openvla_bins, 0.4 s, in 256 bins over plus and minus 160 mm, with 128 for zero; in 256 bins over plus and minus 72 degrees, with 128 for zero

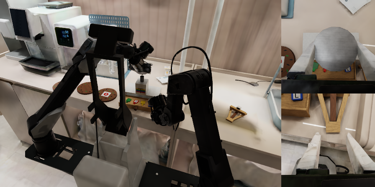R 120 123 882, 14 12 98, 98 11 -15, 45. L 11 -125 961, 19 17 97, 96 17 -22, 76. Camera 652, 0 -81 -59

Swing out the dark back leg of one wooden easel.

131 129 147 129 128 128 119 127 138 136 129 128 127 166
